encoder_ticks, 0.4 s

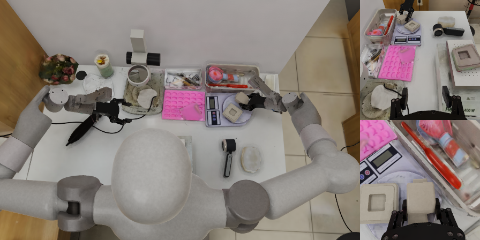R joints 77 64 -112 -69 63 2 40, 495 -336 64, 38 53 -75, 81 -58 -1, 45. L joints -25 76 34 -108 -47 13 -60, 348 162 238, 9 -83 -55, -99 -11 0, 61. Camera -46 -40 1261, 34 0 -94, 4 -100 1
2922,2772,770,1266,2761,2068,2507,45,1765,2910,2438,818,1513,2193,1360,61

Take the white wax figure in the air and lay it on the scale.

2917,2769,770,1271,2763,2063,2505,56,1761,2911,2443,818,1511,2192,1361,62
